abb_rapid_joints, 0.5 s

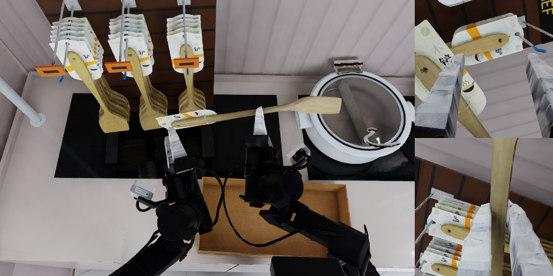R joints 62 133 -132 -36 -61 43, 416 52 431, 99 -6 16, 14 -28 -95, 15. L joints -43 79 -60 -50 61 -53, 340 249 452, 92 36 15, -6 -25 97, 49. Camera 72 161 1042, 42 2 -91, 3 -100 0
T_ROB_R: MoveAbsJ [61.6,132.5,-132.0,-36.4,-60.6,42.6], vmax, fine, tool0;
T_ROB_R: g_MoveTo 15.4;
T_ROB_L: MoveAbsJ [-43.3,78.9,-60.0,-50.2,60.9,-53.0], vmax, fine, tool0;
T_ROB_L: g_MoveTo 49.3;

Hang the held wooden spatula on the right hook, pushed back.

T_ROB_R: MoveAbsJ [63.8,136.7,-134.2,-55.1,-67.4,47.7], vmax, fine, tool0;
T_ROB_R: g_MoveTo 0.0;
T_ROB_L: MoveAbsJ [-43.8,83.2,-65.7,-44.7,61.9,-66.0], vmax, fine, tool0;
T_ROB_L: g_MoveTo 50.3;
